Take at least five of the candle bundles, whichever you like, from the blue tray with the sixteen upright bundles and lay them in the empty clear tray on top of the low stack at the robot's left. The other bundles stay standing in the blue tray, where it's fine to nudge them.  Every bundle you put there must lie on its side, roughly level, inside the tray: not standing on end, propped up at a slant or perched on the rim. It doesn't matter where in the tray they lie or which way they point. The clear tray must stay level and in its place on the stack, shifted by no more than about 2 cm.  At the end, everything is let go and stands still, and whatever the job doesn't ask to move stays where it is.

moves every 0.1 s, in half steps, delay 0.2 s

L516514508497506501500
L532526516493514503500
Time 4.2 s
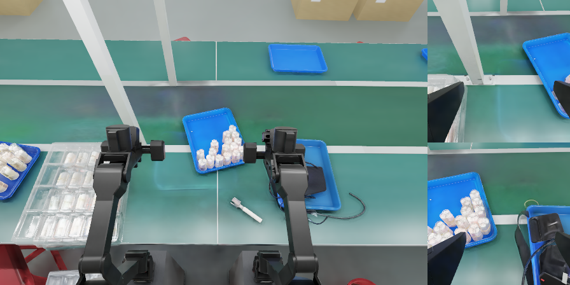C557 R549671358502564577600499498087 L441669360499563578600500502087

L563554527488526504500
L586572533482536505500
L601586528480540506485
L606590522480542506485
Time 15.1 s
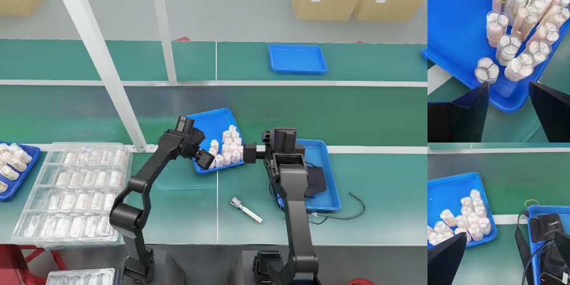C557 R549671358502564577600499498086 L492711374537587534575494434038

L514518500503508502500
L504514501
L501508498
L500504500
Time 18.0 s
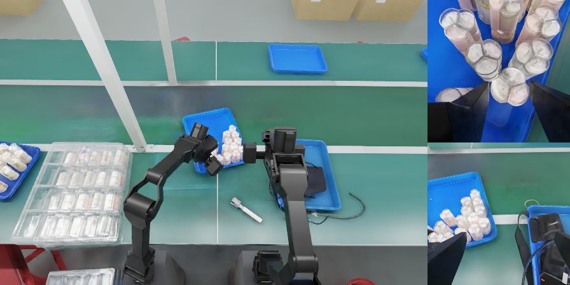C557 R549671358502564577600499498086 L501725376538587531564499423038

L501502503500500500470
L501502498500500500470
L500502500500500500470
hold
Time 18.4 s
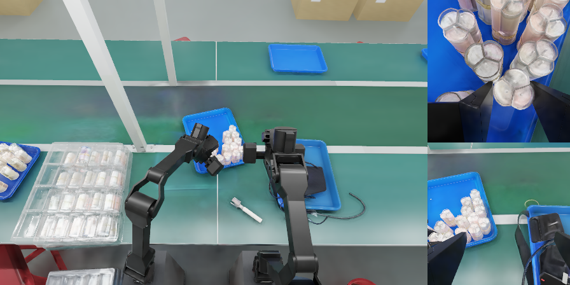C557 R549671358502564577600499498086 L501725377538587531564499423031

L500478500
L500456500
L492416502498494499490
L482390502496486495490
L434404509484448480490
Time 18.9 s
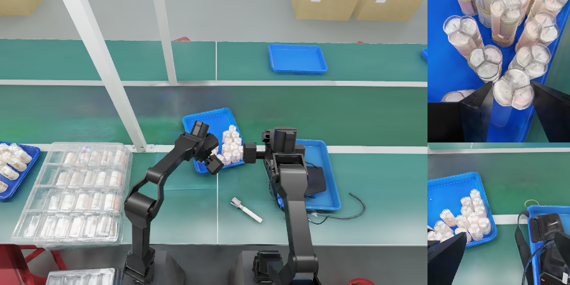C557 R549671358502564577600499498086 L501720377537588530564499424031

L391432517473412468490
L369458514468394462490
L367466509467392459490
L372472502470394454490
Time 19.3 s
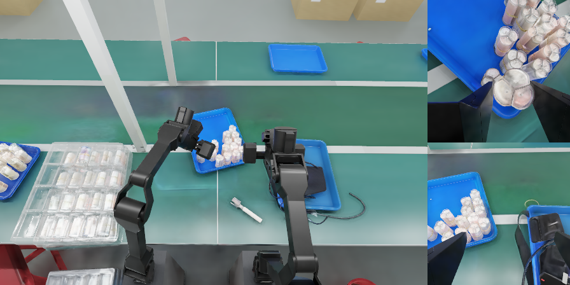C557 R549671358502564577600499498086 L486704379535587535589480458031

L374474499473394454490
L377478498474394452490
L376480495477392451490
L377484494478394450490
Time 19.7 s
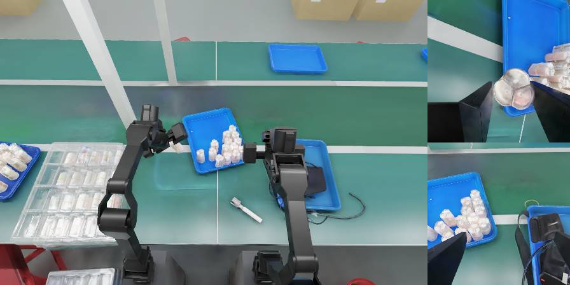C557 R549671358502564577600499498086 L460699379531585543582453534031

L380484493479394448490
L380488493483394446490
L380490493486394445490
L377494494490396443490
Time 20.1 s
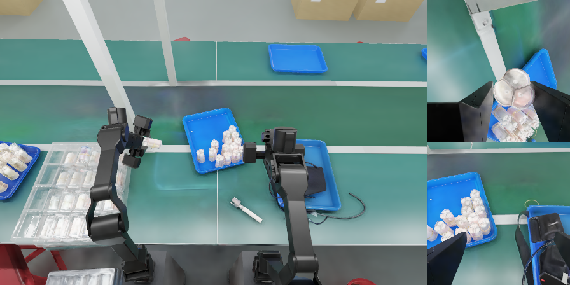C557 R549671358502564577600499498086 L436696378524583551517445582031

L374494496492396442490
L369502495494396441490
L367504494496396440490
L366516489501400441490
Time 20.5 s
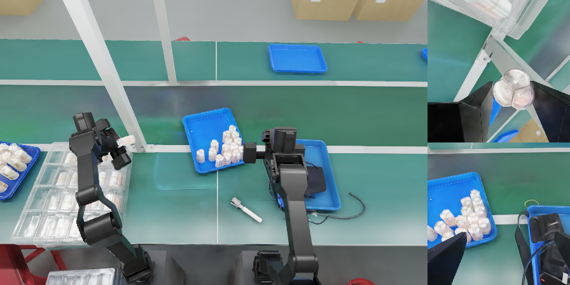C557 R549671358502564577600499498086 L411695377514580558438461568031

L368526485504404443490
L408544487502434461490
L444554490501460477490
L481548497501486491490
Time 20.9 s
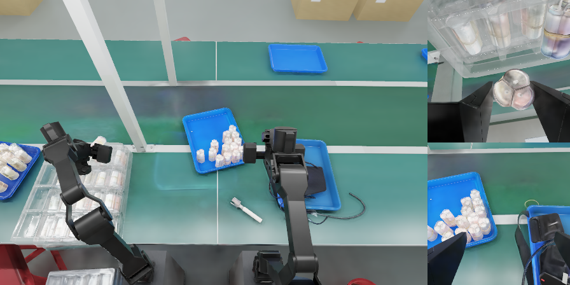C557 R549671358502564577600499498086 L386700374502578563401494511031

L494538498
L498522499
L500516500
L500506500502500501514
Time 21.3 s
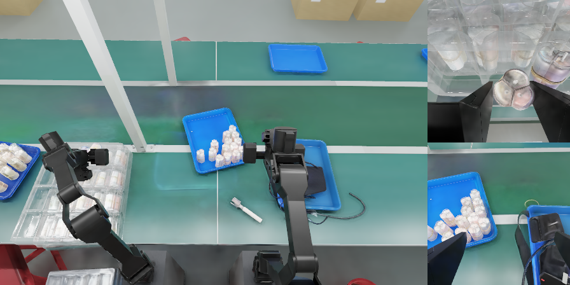C557 R549671358502564577600499498086 L382709373500578563400501499031

L500504500502500501514
L500504500500500500514
hold
L500496500
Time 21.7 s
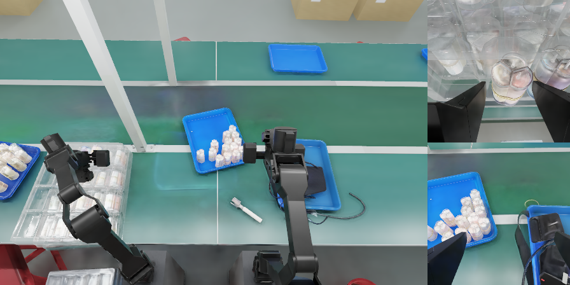C557 R549671358502564577600499498086 L382711373500577564400500499044

hold
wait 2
L499476497
L501454496
L538444504497524519500
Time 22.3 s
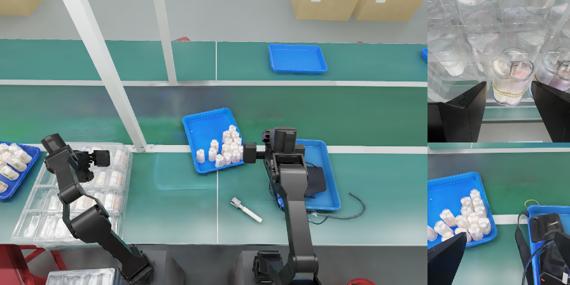C557 R549671358502564577600499498086 L382711373500577563400500499043

L576450512493546536500
L615480518489568553500
L628506520488578562500
L638522519489588567500
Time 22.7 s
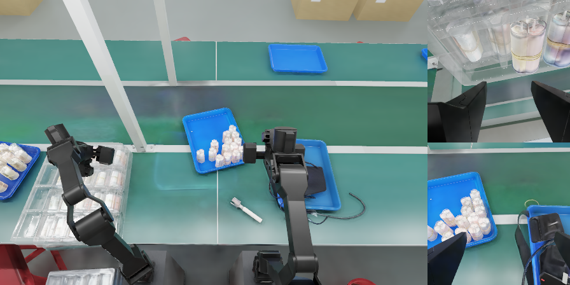C557 R549671358502564577600499498086 L391701374501579561403485521043

L636524515490590570500
L637522511494592570500
L638522509494594570500
L635520505496594572500
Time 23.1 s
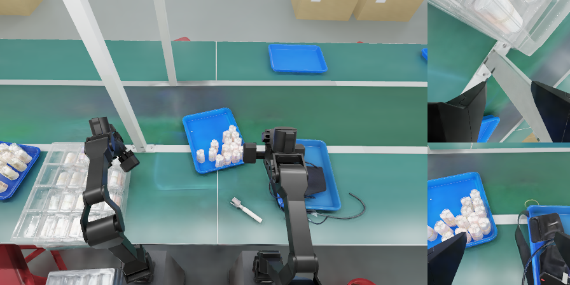C557 R549671358502564577600499498086 L419704378500583556448452571043

L639518503497596570500
L636514501502594570500
L637514499503592569500
L639512493503592569500
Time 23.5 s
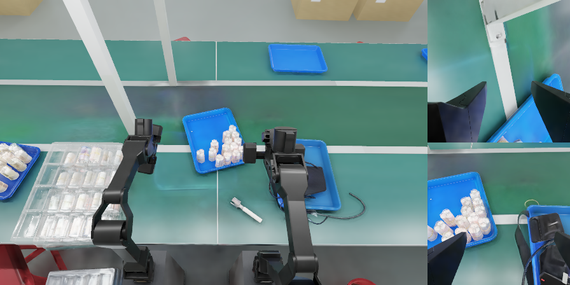C557 R549671358502564577600499498086 L446708379497583555529448580043

L637512488504590567500
L629514486507582562500
L620518485509574556500
L583522490505552539500
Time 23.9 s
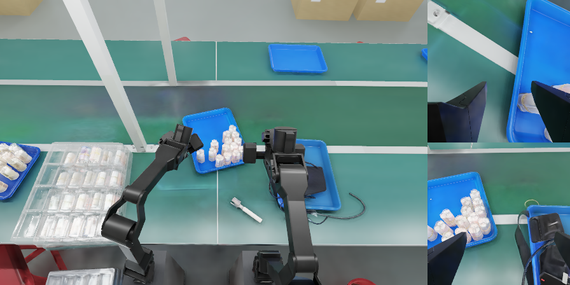C557 R549671358502564577600499498086 L473711377497581559588475539043

L555522496503534528500
L527520503503516514500
L510520507503508507500
L501514506
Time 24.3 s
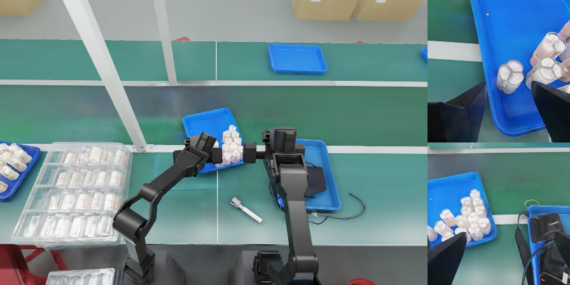C557 R549671358502564577600499498086 L489715376498578563600498506043

L500506500
hold
hold
hold
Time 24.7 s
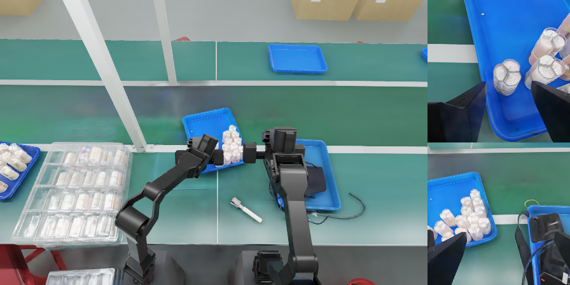C557 R549671358502564577600499498086 L489717377498577564600499504043

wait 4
L501512513498498499500
L501524524
L501532532
L500534533
L501528524
L498518518
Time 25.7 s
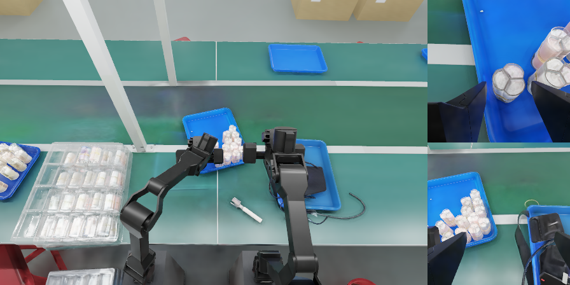C557 R549671358502564577600499498086 L489722381498578563600499505043

L499510509500498500460
L501504506500498500460
L501502503500500500470
L499502502500500500472
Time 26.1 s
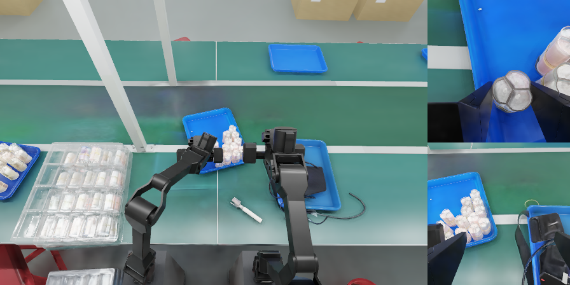C557 R549671358502564577600499498086 L489725384497578563600499505030

L499500502502500501472
L500500500500500500472
L500478500
L502456501
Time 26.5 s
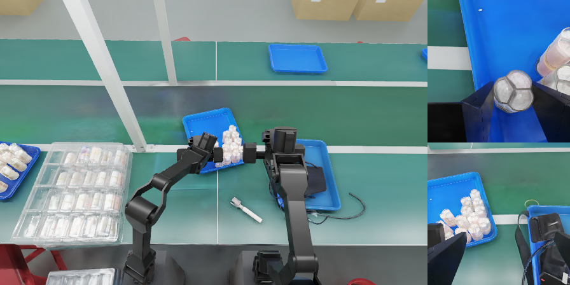C557 R549671358502564577600499498086 L489725384497578563600499505029

L488418500501494496490
L478390500500488488490
L428414500496454462490
L386446499495424439490
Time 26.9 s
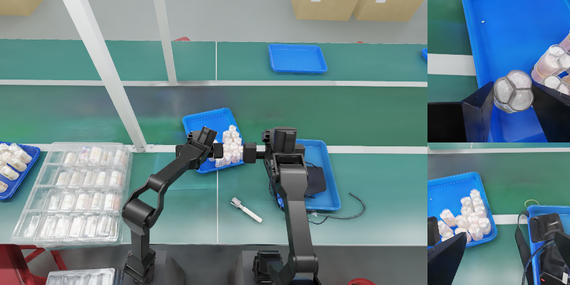C557 R549671358502564577600499498086 L488714384497578562600498508029

L363476494492408428490
L368482490493406426490
L373486486496406426490
L374486484498404427490
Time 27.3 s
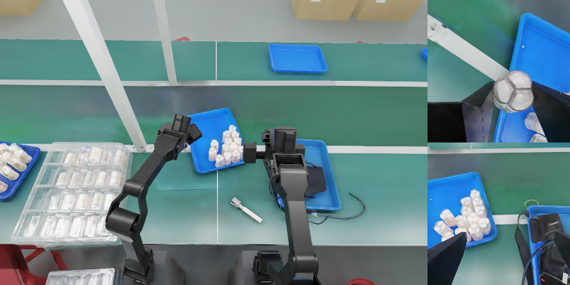C557 R549671358502564577600499498086 L466704384497581558574463556029

L376490481498404427490
L381490481500404428490
L379490480501404429490
L381490481502404427490
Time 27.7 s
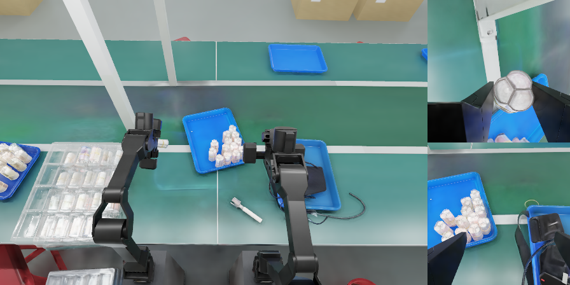C557 R549671358502564577600499498086 L442701380499583556499444583029

L375492482504404428490
L374490484507404428490
L372502480507406431490
L368512475507408431490
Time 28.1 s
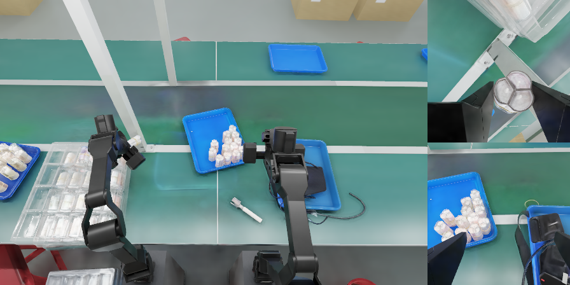C557 R549671358502564577600499498086 L417700377500582557425463554029

L405534481507436449490
L441550488505462470490
L481552497502486489490
L494542498
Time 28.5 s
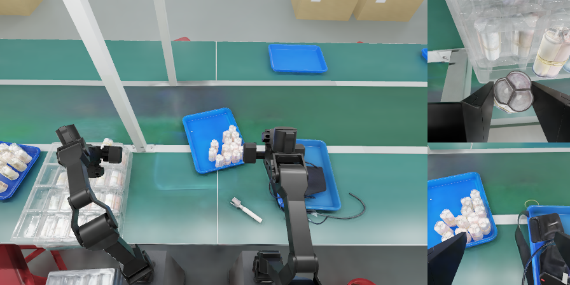C557 R549671358502564577600499498086 L396704372500579561400497504029

L500524500
L502516501
L500508500500500500516
L498506499500500500516
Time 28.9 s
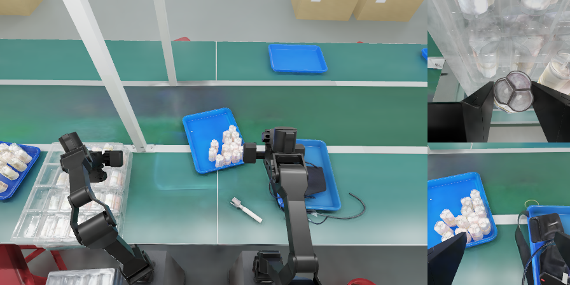C557 R549671358502564577600499498086 L394711372500579561400501499029

L498502499500500500515
hold
hold
hold
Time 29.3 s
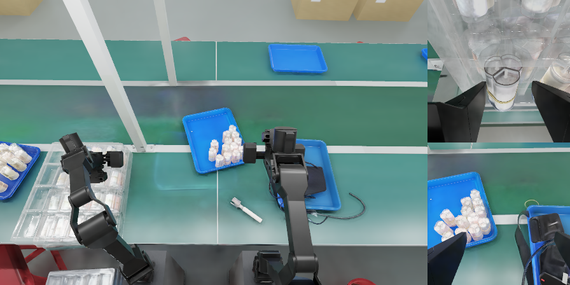C557 R549671358502564577600499498086 L394712372500579562400501499043

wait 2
L498480499
L501462496
L531448504500526514500
L564446516500552529500
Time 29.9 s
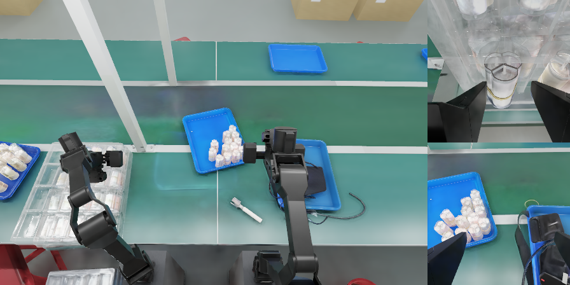C557 R549671358502564577600499498086 L394710372500579561400501499043

L600470530504578545500
L617492534506590552500
L626512530509596556500
L625514525511598555500
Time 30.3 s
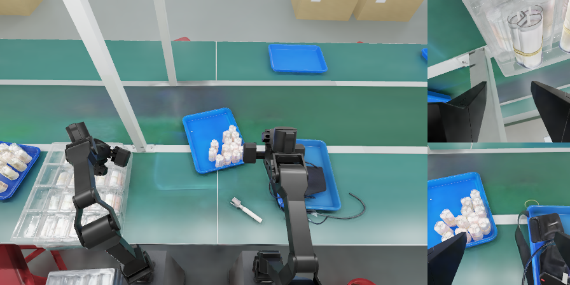C557 R549671358502564577600499498086 L408702376507579561410479537043

L624518519514596555500
L623516514517596554500
L624518505519596555500
L621516501521596555500
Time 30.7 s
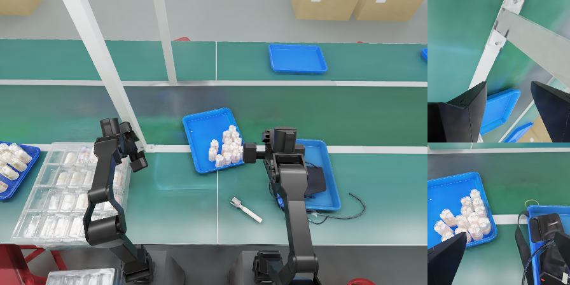C557 R549671358502564577600499498086 L433705381520578559466449579043

L618516496525594553500
L616514490526594551500
L613512485531594551500
L610510482532594553500
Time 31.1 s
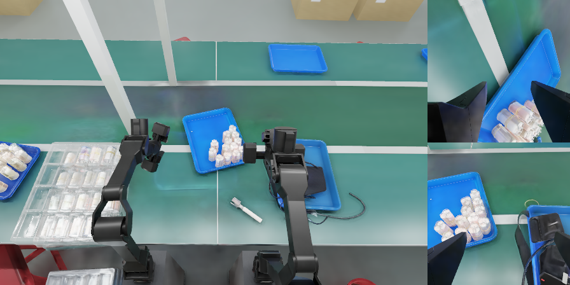C557 R549671358502564577600499498086 L457708381530578554540438567043

L605512478535594552496
L604510477536594550500
L600508475539592547500
L599506477541592546500
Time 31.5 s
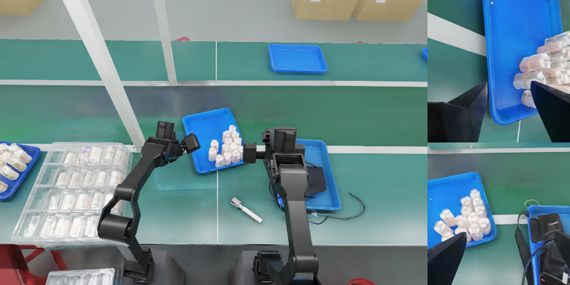C557 R549671358502564577600499498086 L478710377538578549587452509039

L592508477540584541500
L585514477538574537500
L562518486527552525500
L542524494518534517500
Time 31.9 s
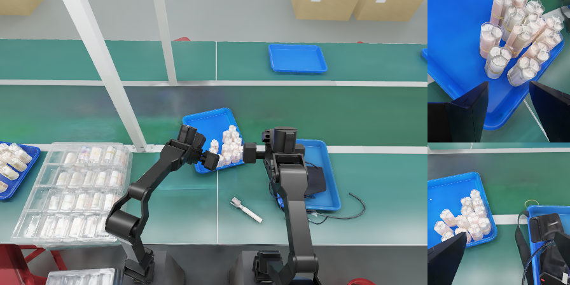C557 R549671358502564577600499498086 L497712373545578544582485444039

L522522500507516507500
L513518502503506502500
L503512502
hold
